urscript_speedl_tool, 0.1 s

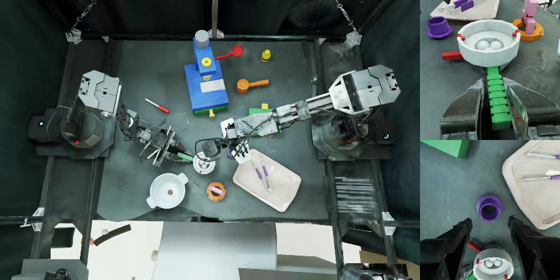R 96 923 234, 0 100 -1, 37 -1 -93, 48. L -71 967 206, 89 25 -37, -38 0 -92, 16. Camera 983, 1 96 27, 100 -1 0

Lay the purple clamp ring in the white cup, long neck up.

speedl(in_tool([0.000, -0.001, 0.033, 0.03, -0.02, -0.01]), a=5) # right
rq_move(61) # right
speedl(in_tool([0.000, 0.000, 0.000, 0.00, 0.00, 0.00]), a=5) # left
rq_move(255) # left
